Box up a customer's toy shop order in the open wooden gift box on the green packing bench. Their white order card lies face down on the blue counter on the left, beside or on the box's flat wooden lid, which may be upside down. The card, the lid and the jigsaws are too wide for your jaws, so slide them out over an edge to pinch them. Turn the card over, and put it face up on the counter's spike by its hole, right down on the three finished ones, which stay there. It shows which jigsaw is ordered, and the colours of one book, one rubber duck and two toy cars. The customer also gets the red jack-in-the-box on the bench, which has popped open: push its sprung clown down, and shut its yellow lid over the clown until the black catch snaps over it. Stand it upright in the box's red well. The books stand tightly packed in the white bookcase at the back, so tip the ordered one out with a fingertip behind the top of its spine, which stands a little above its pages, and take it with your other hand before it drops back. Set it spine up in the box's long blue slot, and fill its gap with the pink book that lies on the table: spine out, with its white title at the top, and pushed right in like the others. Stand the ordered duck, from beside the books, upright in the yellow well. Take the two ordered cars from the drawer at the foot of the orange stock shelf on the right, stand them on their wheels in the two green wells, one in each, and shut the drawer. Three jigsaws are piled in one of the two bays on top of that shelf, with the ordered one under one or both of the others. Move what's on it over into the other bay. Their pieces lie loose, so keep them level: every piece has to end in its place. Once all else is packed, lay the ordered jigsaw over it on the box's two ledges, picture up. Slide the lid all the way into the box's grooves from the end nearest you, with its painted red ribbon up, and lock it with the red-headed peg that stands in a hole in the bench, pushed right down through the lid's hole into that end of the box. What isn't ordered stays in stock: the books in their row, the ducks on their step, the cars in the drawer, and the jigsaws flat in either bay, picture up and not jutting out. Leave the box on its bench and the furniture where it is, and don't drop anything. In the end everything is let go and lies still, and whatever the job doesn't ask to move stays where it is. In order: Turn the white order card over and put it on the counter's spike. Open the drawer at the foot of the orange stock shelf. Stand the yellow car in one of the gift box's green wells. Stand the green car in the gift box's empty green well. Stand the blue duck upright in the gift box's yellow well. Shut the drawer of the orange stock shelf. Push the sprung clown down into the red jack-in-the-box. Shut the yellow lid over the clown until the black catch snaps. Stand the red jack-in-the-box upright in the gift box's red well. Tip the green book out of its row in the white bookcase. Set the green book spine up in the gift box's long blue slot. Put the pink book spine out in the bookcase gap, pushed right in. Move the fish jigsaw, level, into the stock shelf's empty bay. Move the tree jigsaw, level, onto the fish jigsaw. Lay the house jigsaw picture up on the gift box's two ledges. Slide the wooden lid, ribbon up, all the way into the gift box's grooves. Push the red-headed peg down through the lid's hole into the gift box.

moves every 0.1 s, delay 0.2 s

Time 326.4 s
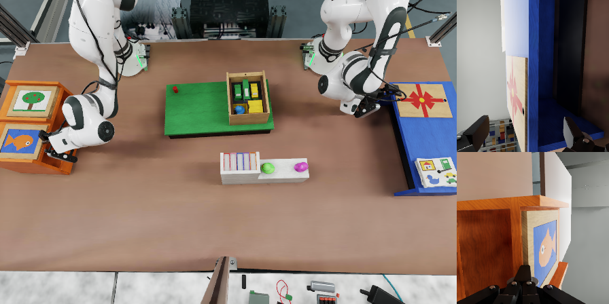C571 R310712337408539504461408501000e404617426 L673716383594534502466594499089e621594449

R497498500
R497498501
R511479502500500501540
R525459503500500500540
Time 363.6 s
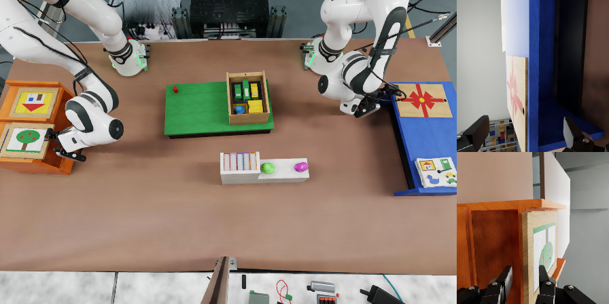C571 R320709337408538504462407500036e341612418 L673716384594534501466594499089e621594449

R501503499
R501503498
R501503499
R501503498
R501503498
R501503498
R501502498
R501501498
R500500498
R500499498
R500499498499500500464
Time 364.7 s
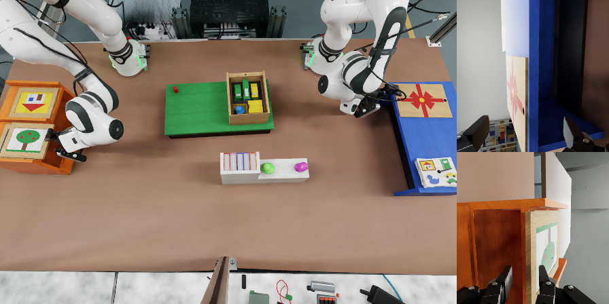C571 R320710337408538504462408500036e340612418 L673716383594534501466594499089e621594449

R500499498499500501464
R500499499499500501467
R500500499500500501483
hold
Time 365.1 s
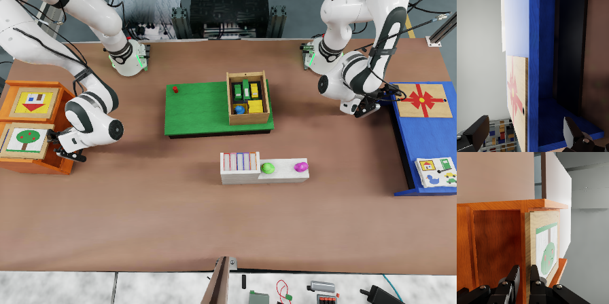C571 R320710337408539504461408500010e340613418 L673716383594534501466594499089e621594449

hold
hold
R500498499
R500498499
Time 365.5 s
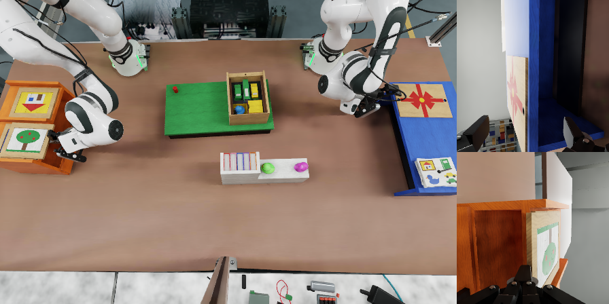C571 R320711337408539504461408500000e340613418 L673716383594534501466594499089e621594449

R500498499
hold
hold
hold
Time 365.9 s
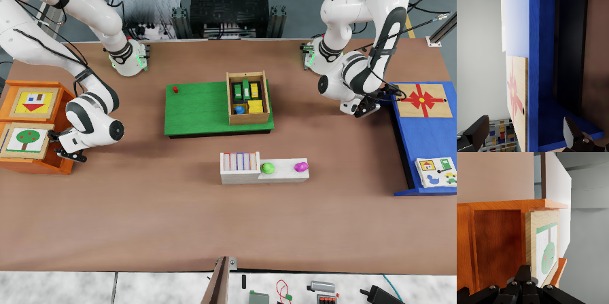C571 R320710337408538504462408500000e340613417 L673716383594534501466594499089e621594449

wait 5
R493500500
R486500501
R486501501
R483501502
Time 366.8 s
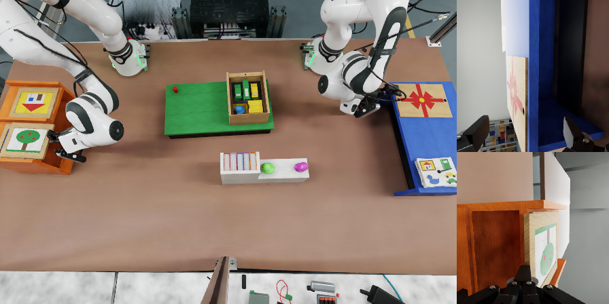C571 R320710337407537504463407500000e340613417 L673716383594534501466594499089e621594449

R483501502
R483502502
R485502502
R486501502
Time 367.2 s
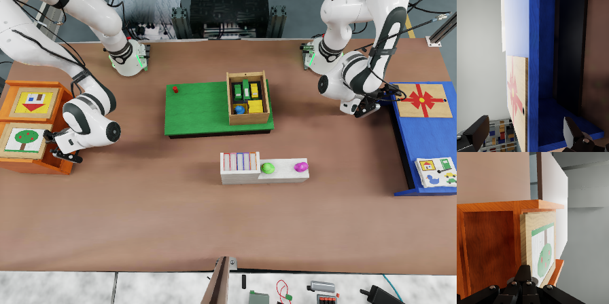C571 R316710337407536505464407501000e339613418 L673716383594534501466594499089e621594449

R487500503
R489500503
R489499503
R488498503501498498500
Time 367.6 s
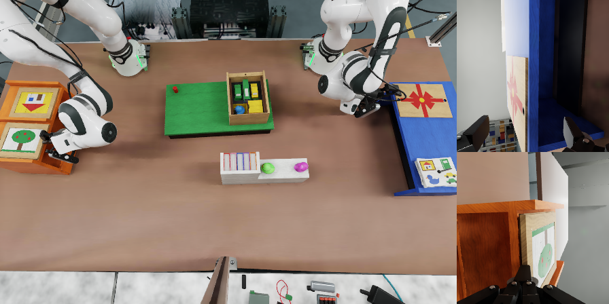C571 R313710336407537505463407502000e338613418 L673716383594534501466594499089e621594449

R489498503501498498500
R491498504501497499500
R493497504502497499500
R495497504502497499500
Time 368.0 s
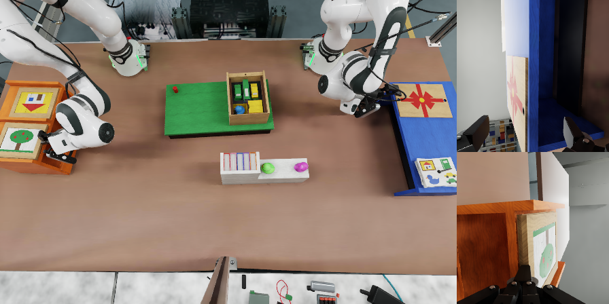C571 R311710336407537506463407503000e337613419 L673716383594534501466594499089e621594449

R495497504502497499500
R495497504502497499500
R495496505502498500500
R497494505
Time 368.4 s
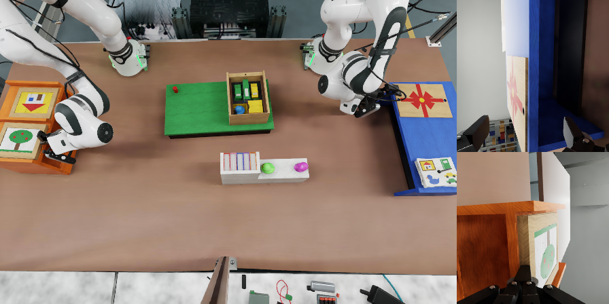C571 R311711336408538505462408503000e337613419 L673716383594534501466594499089e621594449

R499494503
R501496502
R502498501
R503501500
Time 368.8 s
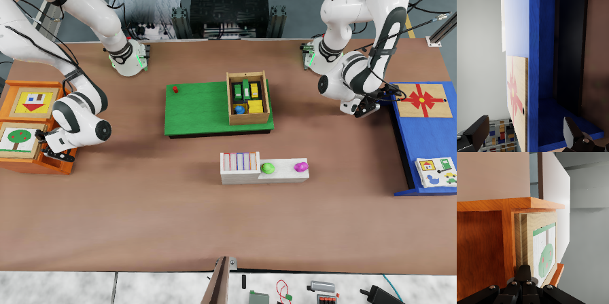C571 R309710337407538504462407501000e338611421 L673716383594534501466594499089e621594449

R502502499
R501502500
R501502500
R501502500
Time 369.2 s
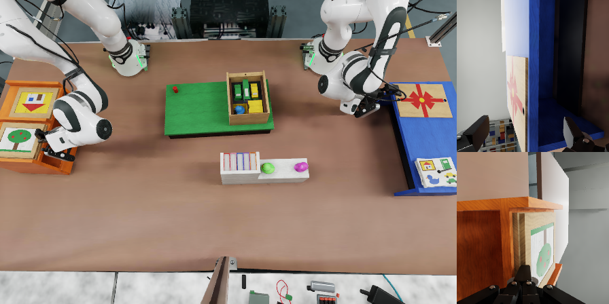C571 R309709337407537504463407500000e338611421 L673716383594534501466594499089e621594449

R501502500
R501502500
R501502500
R501502500
R501502500
R501502500
R501502500
R501502500
R501502500
R501502500
R515483501500500499540
R528463502500500498540
R523459516500500497540
R510459531500499496540
R494465544500499496540
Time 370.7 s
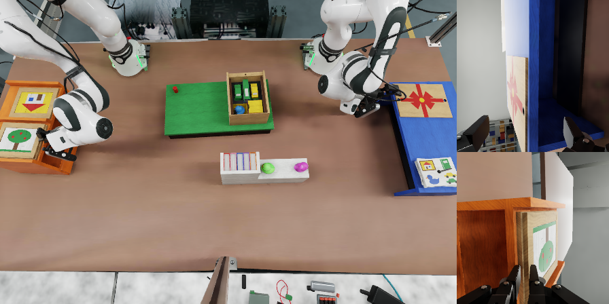C571 R315707337409542505458409501021e339609423 L673716383594534501466594499089e621594449

R485474541500498500540
R479479545501498502537e609468568
R482485538501498505524e602480552
R482482542501498504512e620492557
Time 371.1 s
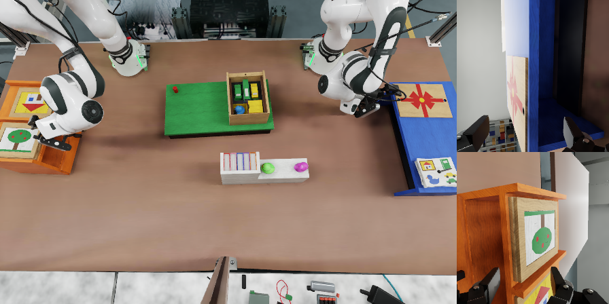C571 R317700346416553505447415503078e352599438 L673716383594534501466594499089e621594449

R480477548500498504500
R480474542499498504500
R480469544497498504500
R483471547497498501500
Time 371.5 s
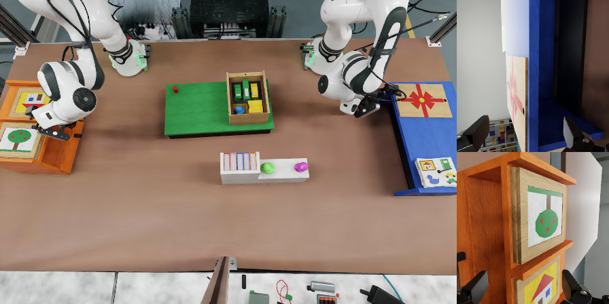C571 R314701356419558506442418500089e374596451 L673716383594534501466594499089e621594449

R484476552498498498500
R486480544498498498500
R483484544497498493500
R480488544497498488500
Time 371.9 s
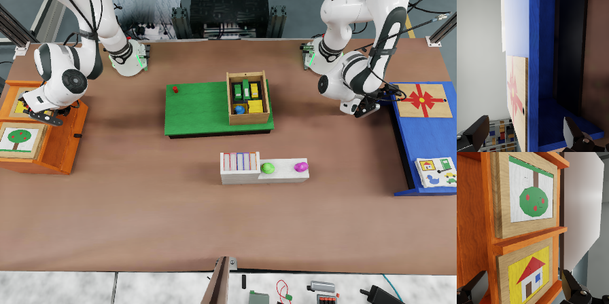C571 R310696367421561506439420501089e388598464 L673716383594534501466594499089e621594449

R481490538497498488500
R478495530497498484500
R477501523497498481500
R475507515497498477500
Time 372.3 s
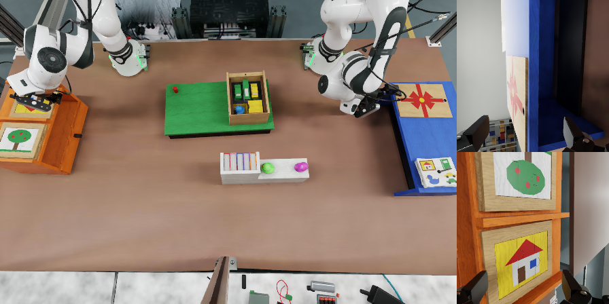C571 R305694376428570505430428502089e391599473 L673716383594534501466594499089e621594449

R473510509497498474500
R474515503497498473500
R475518497498498472500
R474519492499498471500
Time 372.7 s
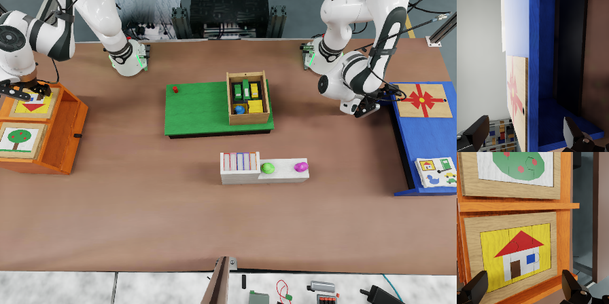C571 R296695382446584503416446504089e386598476 L673716383594534501466594499089e621594449

R473519490499498471500
R471519490500499471500
R471518491500499471500
R470517492500499472500
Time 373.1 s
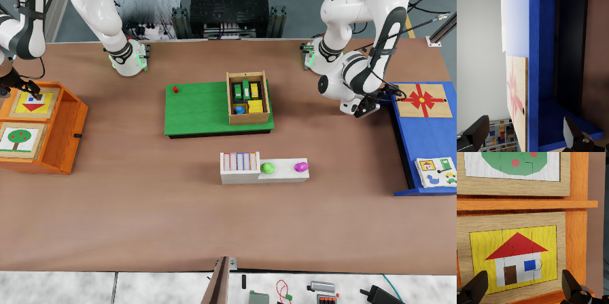C571 R287701382476597500403476505089e372594470 L673716383594534501466594499089e621594449

R471515492500498473500
R478511493501498480500
R483513494501498485500
R489514495501499489500
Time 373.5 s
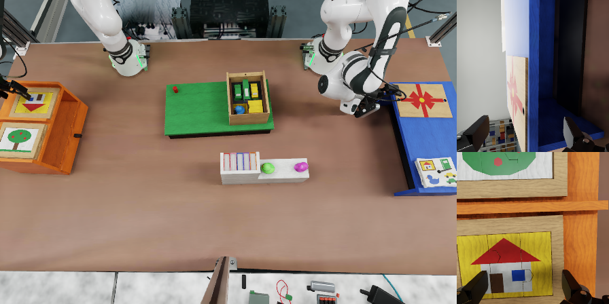C571 R280705381500600498400500505089e359593462 L673716383594534501466594499089e621594449

R493514498500499491500
R493511501500499493500
R494509503500499495500
R496508503501499497500
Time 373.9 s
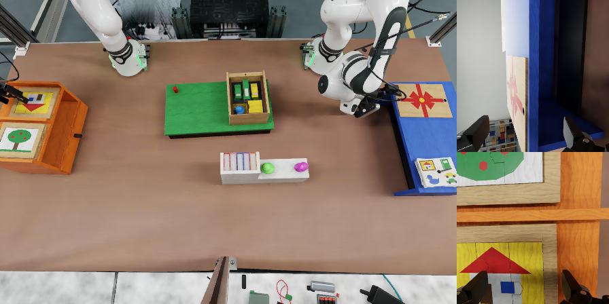C571 R277710379512599498401512505089e351595454 L673716383594534501466594499089e621594449

R497508503
R498508503
R498508503
R497507502
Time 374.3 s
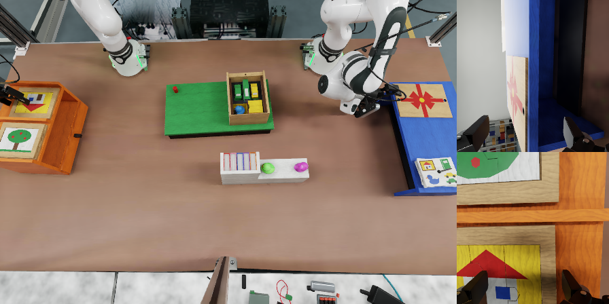C571 R277713379514599499401514505089e349595452 L673716383594534501466594499089e621594449

R497505502
R496503501
R496502501
R496501501
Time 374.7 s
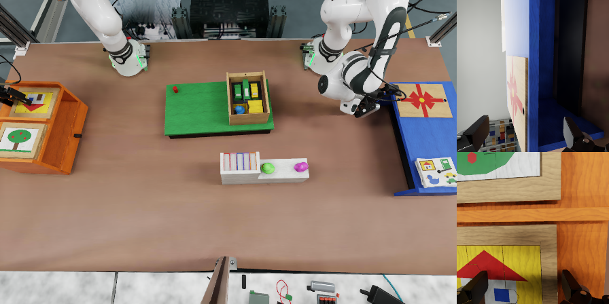C571 R277714380515599500401515505089e348596452 L673716383594534501466594499089e621594449

R496501501
R497501501
R497501502
R498501501
hold
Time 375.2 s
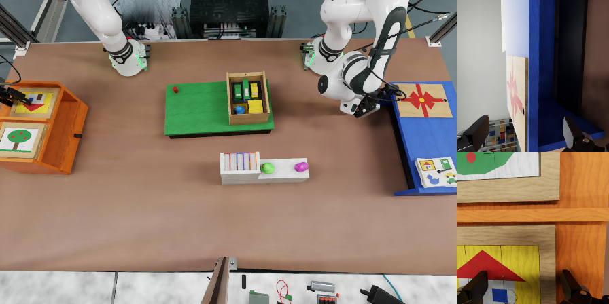C571 R276714380514599500401514504089e348596452 L673716383594534501466594499089e621594449

hold
hold
hold
hold
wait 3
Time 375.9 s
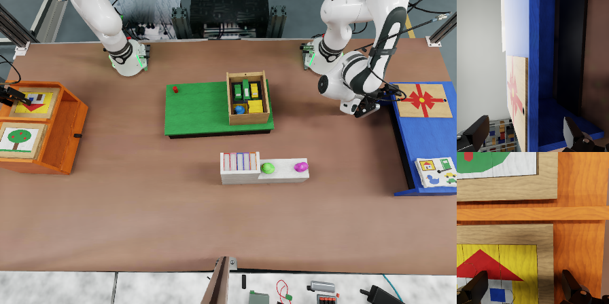C571 R276715380514599499401514504089e348596451 L673716383594534501466594499089e621594449

hold
R503500500 L513506501500500496500
R505500500 L527512502500500492500
R508500500 L539518503500499489500
R508500500 L534522503500498490500
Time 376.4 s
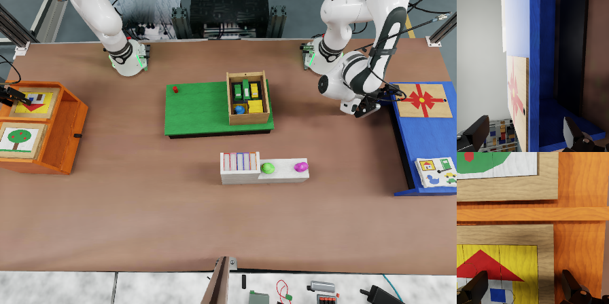C571 R276715380514599499401515503089e348596451 L674716383594533501467594500089e621594448

R510500501 L533531501500498491500
R513500502 L532535497500499490500
R513500503 L528532494499499491500
R516499504 L519534493499498494500
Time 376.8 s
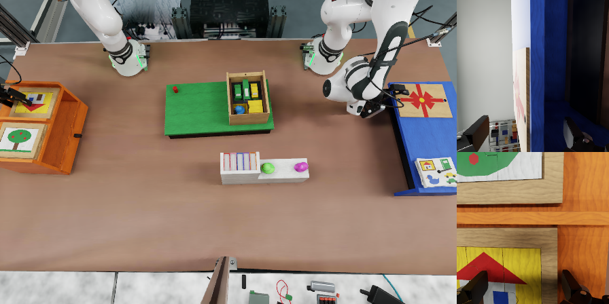C571 R277715379515599499401515503089e348596451 L685719386597524501476597500089e624597440

R519499505 L511535492499499497500
R523499505 L505527491
R526499506 L503519491
R527500506 L503512492
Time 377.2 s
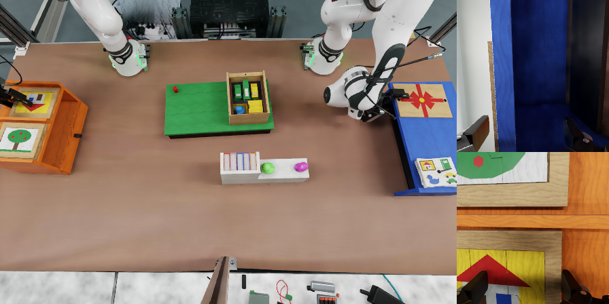C571 R278715378515599499401515502090e348596451 L690726387598519502481598501089e627601428

R528499507 L503508493
R524499507 L503507494498499498500
R519499508 L503507495
R515499508 L502508496
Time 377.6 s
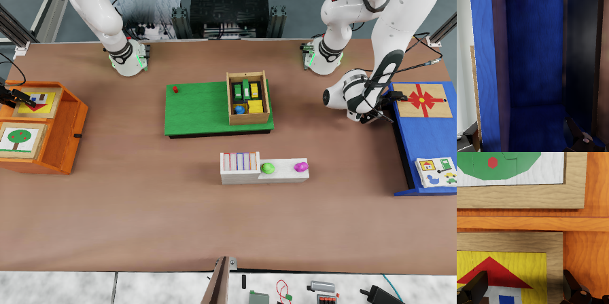C571 R283715377515599499401515502090e350595452 L690728386598518502482598501089e628603424

R513499508 L502508497
R514489508500502503500 L501506498
R517478507500502506500 L500506499
R522476507500502514500 L499506499
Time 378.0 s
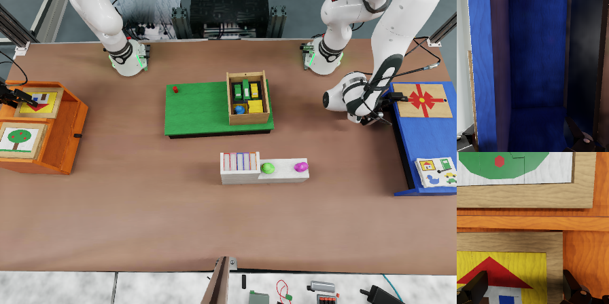C571 R284715377515599499401515502090e352595454 L691729385599515502485599499089e628605422

R524476507501501521500 L498506500
R527481511502500526500 L498506500
R528485512503500529500 L498506500
R527487513502500529500 L498506500
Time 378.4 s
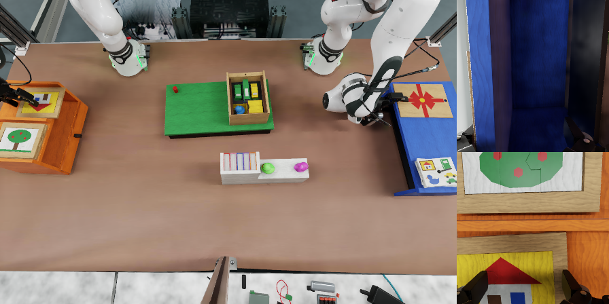C571 R289710376505600498400505504090e358594459 L692729385599515503485599499089e628605421

R524487513502500530500 L498506500
R522487513502500530500 L498506500
R519486513502500530500 L498506500
R517485512502500530500e543510527 L498506500
